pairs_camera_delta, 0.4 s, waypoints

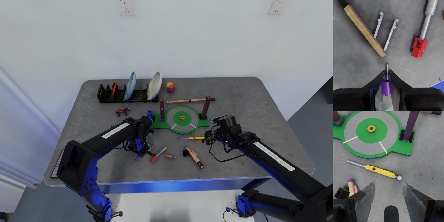R 224 114 807, -19 3 98, 96 -22 19, 42. L -134 214 821, -3 64 77, 84 43 -33, 6. Camera 832, 1 -63 -78

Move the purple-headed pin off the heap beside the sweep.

R: position x=+0 y=+0 z=+0 grip=-1 | L: position x=-35 y=+4 z=+13 rotation rx=+0.5 ry=-4.8 rz=-6.0 grip=-6
